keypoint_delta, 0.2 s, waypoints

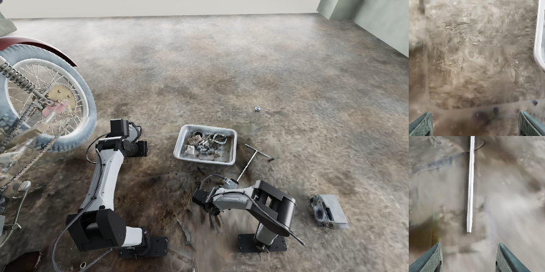R 120 847 324, 45 64 62, 82 -2 -58, 41. L -304 664 449, -1 85 52, 100 -1 3, 63. Camera 892, 0 78 62, 100 1 0

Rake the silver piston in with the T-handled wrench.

R509507518507501496499501499
